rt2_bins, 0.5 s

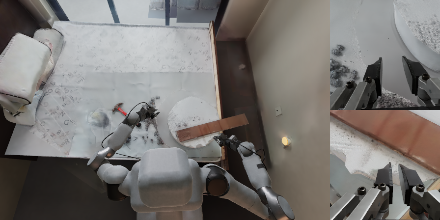R 279 -389 175, 44 37 -82, 67 -74 2, 13. L 526 49 161, 40 -56 -72, -82 -57 -2, 27. Camera 31 -10 1487, 36 0 -93, -5 -100 -2

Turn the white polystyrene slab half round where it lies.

0 112 105 126 121 138 147 255 160 89 126 133 133 105 255
